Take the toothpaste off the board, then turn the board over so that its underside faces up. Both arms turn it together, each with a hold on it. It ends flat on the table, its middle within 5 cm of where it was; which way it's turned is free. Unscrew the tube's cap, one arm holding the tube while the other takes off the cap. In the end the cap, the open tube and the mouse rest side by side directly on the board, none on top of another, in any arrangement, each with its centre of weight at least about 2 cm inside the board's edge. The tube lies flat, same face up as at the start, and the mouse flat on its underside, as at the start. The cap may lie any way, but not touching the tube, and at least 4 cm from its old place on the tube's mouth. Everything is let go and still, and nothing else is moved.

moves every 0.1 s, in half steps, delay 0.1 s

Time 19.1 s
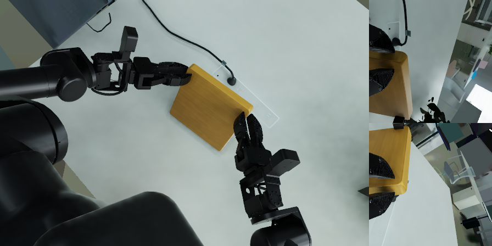C575 R541692310498528596592537491022e560636174 L502691342594532513525461411026e385621294

R432468479525490490509 L490476454519514475507
R415478462522490490500 L471486435517512479500
R414484457519488492500 L467494428515510483500
R416492453519488492500 L467500428516510481500e504530436
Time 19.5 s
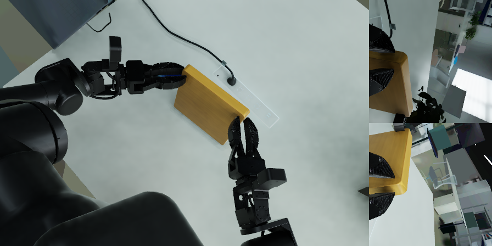C575 R533689302499513599596526498023e555640170 L495689335598514511515473405026e386627284

R418492452525490487500 L466502424518510477500
R424496460520492491500 L475504437516508481500
R427498465520492491500 L480506443517506483500
R430494466522492487500 L480504440521508481500
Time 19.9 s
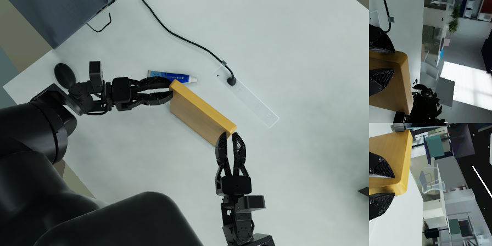C575 R526690293498501600599517502024e549643168 L488690327599501511511483402026e389633275

R434500468519494489500 L482512442516508484500
R450496484512494496500 L497508458509508492500
R452500487509492496500 L500510461507506493500
R450502484510492493500 L496512459509508492500
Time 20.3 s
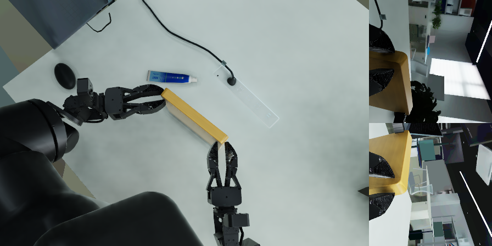C575 R521690288497491600600509503024e542647169 L482691321599490510509492401026e396640269

R453504484508492494500 L497514461507508493500
R456506489507492495500 L501514463505508497500
R456506489507494495500 L502516464503506498500
R457508491507494495500 L500516466503508498500
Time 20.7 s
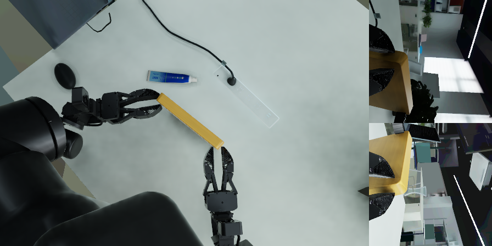C575 R519691285497486599600505504024e539649171 L480691319599486509509497400026e400643268

R459508490505492497500 L500516466503508498500
R459508490504492495500 L500518466502508499500
R460508491502494496500 L503516469499508498500
R463506496500494500500 L508514473498508501500
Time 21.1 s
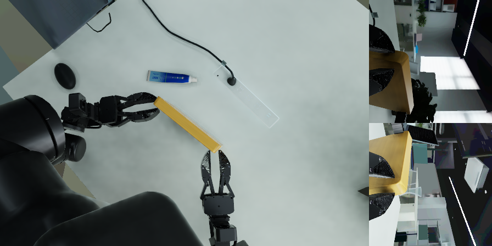C575 R517691283497483598600502504024e535650173 L479692317598482508508500400026e404645267

R467506498500492500500 L510510476498506501500
R468506500500492500500 L510510476498506501500
R468506500497492500500 L510510476497508502500
R467506501497492500500 L510510476497508502500
